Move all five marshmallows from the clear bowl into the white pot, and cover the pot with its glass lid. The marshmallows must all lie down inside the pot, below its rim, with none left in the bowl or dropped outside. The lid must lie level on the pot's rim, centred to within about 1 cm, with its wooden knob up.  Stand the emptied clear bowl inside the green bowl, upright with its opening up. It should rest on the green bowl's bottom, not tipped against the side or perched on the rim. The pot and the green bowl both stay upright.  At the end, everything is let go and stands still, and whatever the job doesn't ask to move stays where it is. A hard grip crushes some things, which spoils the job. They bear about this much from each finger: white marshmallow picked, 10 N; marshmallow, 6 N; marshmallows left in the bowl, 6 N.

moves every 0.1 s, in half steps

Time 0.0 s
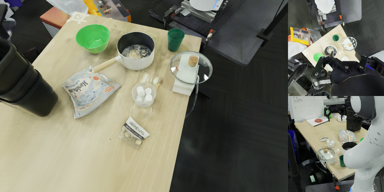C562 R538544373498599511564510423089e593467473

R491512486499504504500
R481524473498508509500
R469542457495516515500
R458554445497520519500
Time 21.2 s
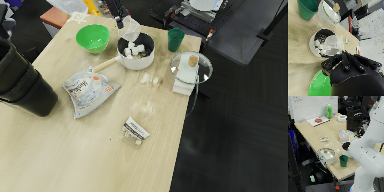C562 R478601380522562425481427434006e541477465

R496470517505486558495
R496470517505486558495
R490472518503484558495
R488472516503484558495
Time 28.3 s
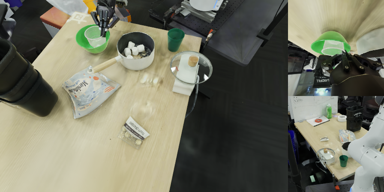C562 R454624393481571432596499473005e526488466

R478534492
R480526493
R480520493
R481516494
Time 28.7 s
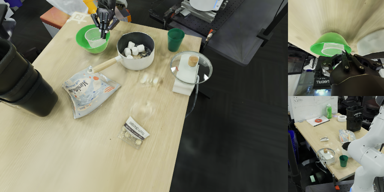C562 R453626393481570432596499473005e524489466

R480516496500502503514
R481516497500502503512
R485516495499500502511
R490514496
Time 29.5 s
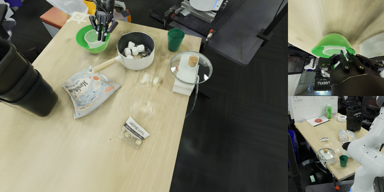C562 R451628392480570431596500472017e522492466

R503494500
R503494500
R503494500
R507470498
R510446495
R534410482510494501536
R562384472518486500536
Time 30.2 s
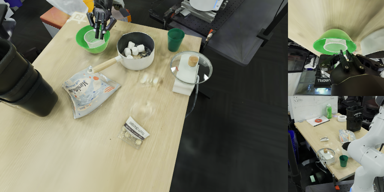C562 R450623390480570432596502473024e526489465

R602380459531476498540
R629386455541472499534
R636414465541474499525
R630440478540480500517
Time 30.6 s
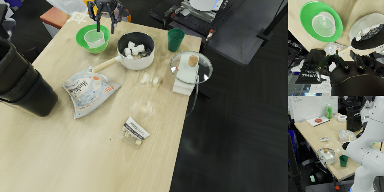C562 R461608380488578439599505486054e540478457

R620460490535484499508
R588480505527490500500
R583488506523492498500
R582492503523492498500
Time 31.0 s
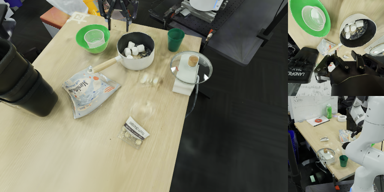C562 R477602375492586450600507496063e555472452

R592492495524490500500
R581494496520492499500
R585494494521492500500
R586496495521492500500
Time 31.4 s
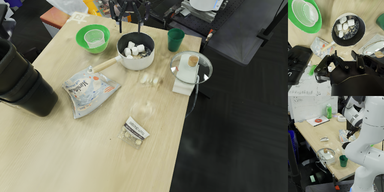C562 R488601371495590457600507503063e562470451

R593498493523490501500
R579498497518492500500
R581500499518492500500
R584502498521492500500
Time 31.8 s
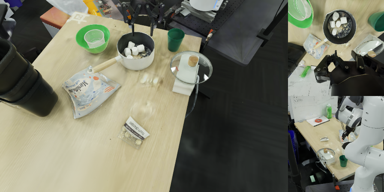C562 R500600366496593463599507509063e568469450

R592506495523492498500
R579506500520494499500
R581508501520492499500
R584510501521492500500
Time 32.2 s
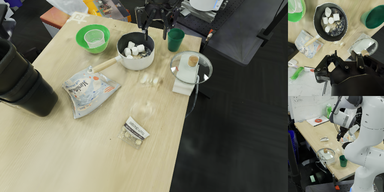C562 R512601362498595469599507514063e572468449

R589512498524490500500
R575512502520494501500
R575514502521494500500
R577518503523492501500
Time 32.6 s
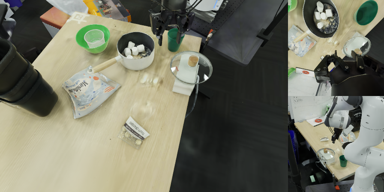C562 R524602358499597476598506520063e575468449

R584520498526490501500
R568516501520492501500
R566520497521492500500
R559522496521492500500
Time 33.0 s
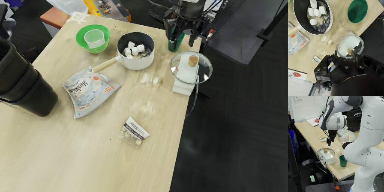C562 R535604356499599484596505527063e576468448

R555522492520494499500
R549522489518494497500
R542520491517496496500
R528516495514498496500
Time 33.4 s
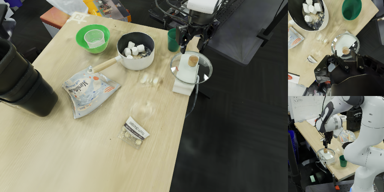C562 R543606354499600491595504531063e574469446

R521514497513498498500
R517514499513498498500
R516514500514498499500
R517512499513498501500
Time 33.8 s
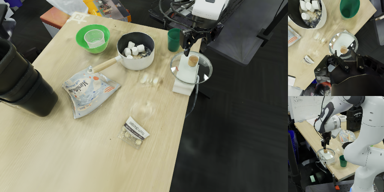C562 R546608352500600494594502533063e571470445

R516512500513498501500
R516512500513498501500
R510510504511498499500
R503508505508500499500
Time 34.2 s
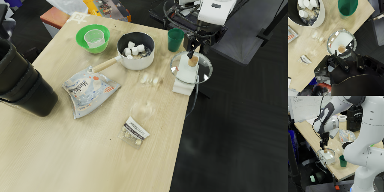C562 R549609351500600497594501535063e569470443

R496506507508500499500
R493506508507500501500
R492506509507500501500
R492506509507502501500
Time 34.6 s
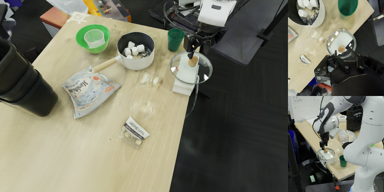C562 R549609352501600498594500535063e568471443

R495504506507502501500
R497502503
hold
hold
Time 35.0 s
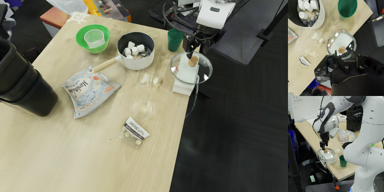C562 R548609352500600500594499535063e566471443

hold
hold
hold
R493518502
R487536502
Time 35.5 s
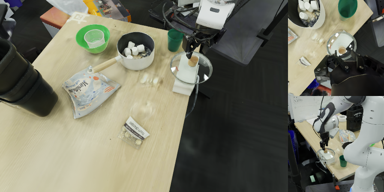C562 R547610353499600501594500535063e565471442

R490550502498500499492
R498556496497500497492
R505552491495500496495
R509544489495500496500
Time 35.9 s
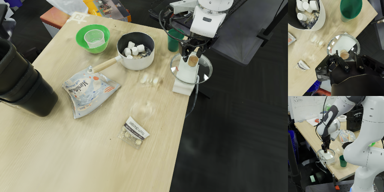C562 R545617354499600503594500535054e559474440

R509528487494500498460
R507514485494500498460
R506504487493500499460
R505500488494500500460
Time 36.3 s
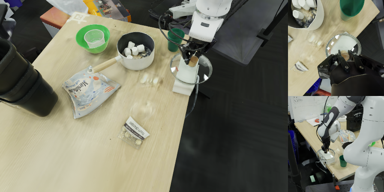C562 R546620354500600502594499534036e556475438

R504500490494500500465
R505500491494500500465
R505500491494500500465
R504500495
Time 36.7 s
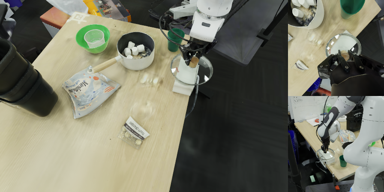C562 R546620352500600500594500534036e557475438

hold
R502502504
R500502506
R496486507
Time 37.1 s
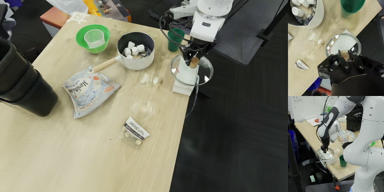C562 R547620352500600500594500534036e557475438

R491470511
R464448527
R438426541
R416424554
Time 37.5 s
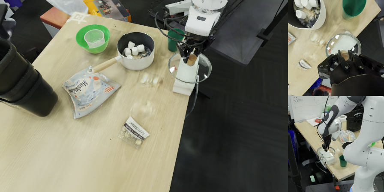C562 R542615353502600498594499533036e559473441

R410430565505498504490
R417442565505496504490
R425452565506496502490
R428458562506496500490
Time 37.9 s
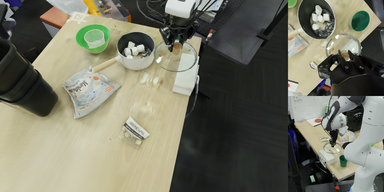C562 R528609361500600498594501533036e565470446

R426462560506496500490
R425468559
R423470558
R425474556
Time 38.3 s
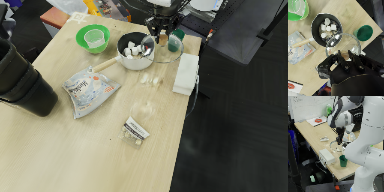C562 R515606369498600499594502534036e567469448

R425476556
R424478554
R426478549
R431480543502498494490
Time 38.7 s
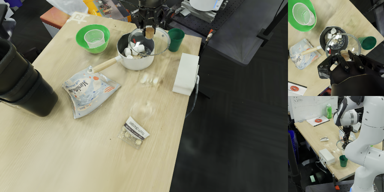C562 R503606377498600499594502533036e565469450

R439484534502496494490
R448488526502496494490
R459492520502496494490
R466494515502494494490
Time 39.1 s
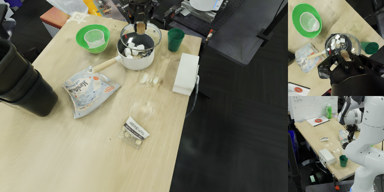C562 R496605382497600499595503532036e563469451

R472494510502494494490
R477494509502494494490
R478494507502494494490
R478494507502494494490
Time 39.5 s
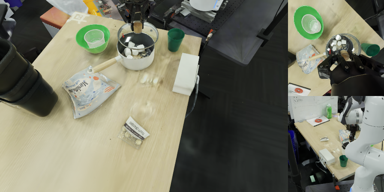C562 R493605384498600499594502533036e562470452

R477494509502496494490
R475494507502496494490
R478492507502496494490
R483492504502494494490
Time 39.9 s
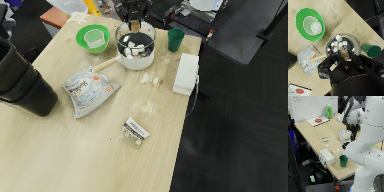C562 R491606385498600499595502532036e560470452

R487492502502494494490
R492492501502494494490
R494490500502494494490
R494490500502494494490
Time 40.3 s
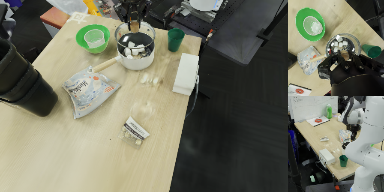C562 R490606385498600499594502533036e559470452

R494490500502496494490
R493492499
R497494497
R501498496
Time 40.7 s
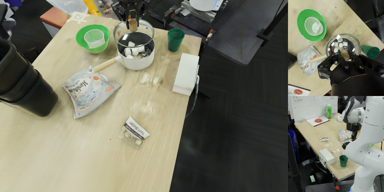C562 R489605386500600500594500534036e559470452

R505500497
R505502497
R504500498
hold
